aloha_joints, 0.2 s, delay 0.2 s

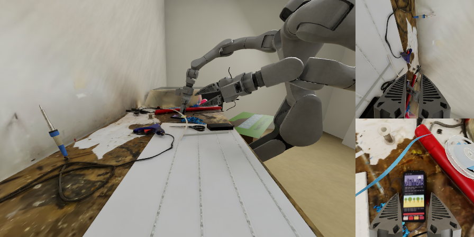R joints 30 -28 -132 -75 149 -34 -33, 608 -165 25, 24 2 -97, 9 -100 0, 100. L joints 133 -8 -35 -159 -129 32 35, 349 241 225, 90 -25 -37, 38 0 93, 46. Camera 176 886 327, 39 -88 -28, -91 -41 -1
[2.328, -0.147, -0.617, -2.781, -2.260, 0.551, 0.605, 0.38, 0.523, -0.494, -2.298, -1.310, 2.608, -0.602, -0.576, 0.84]

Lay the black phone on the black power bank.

[2.328, -0.147, -0.617, -2.781, -2.260, 0.551, 0.605, 0.37, 0.506, -0.480, -2.296, -1.285, 2.601, -0.602, -0.562, 0.82]
